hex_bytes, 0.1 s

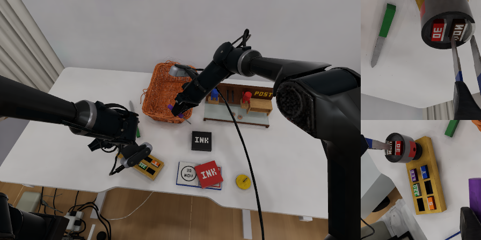R -9 494 366, -60 78 -18, 54 56 62, 13. L -204 517 290, -37 83 41, -76 -3 -64, 22. Camera 681, 0 83 56, 100 0 0

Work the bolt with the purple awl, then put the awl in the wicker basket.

800800800800800800FFF80A7FA8088087F5801CD7
